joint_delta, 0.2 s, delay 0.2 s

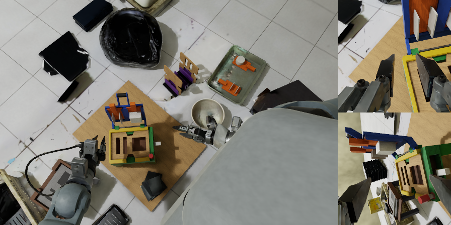R joints -116 34 3 127 113 28 -15, 243 -136 303, 83 38 -40, -37 -17 -91, 78. L joints 0 -25 71 -113 -59 12 -4, 453 91 308, 50 -58 -64, -81 -59 -9, 27. Camera 123 51 1200, 21 -23 -95, -75 -67 0

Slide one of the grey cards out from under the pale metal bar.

R500500500500500500500501 L467521514535552540587499
